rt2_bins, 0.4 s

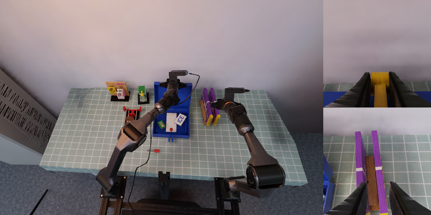R 390 -265 234, 69 0 -73, -1 -100 -1, 23. L 542 -15 227, 87 -4 -50, -4 -100 2, 18. Camera -126 20 1053, 50 3 -86, 2 -100 -2

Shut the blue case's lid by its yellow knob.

0 128 128 128 128 128 128 196 95 131 141 128 140 128 220
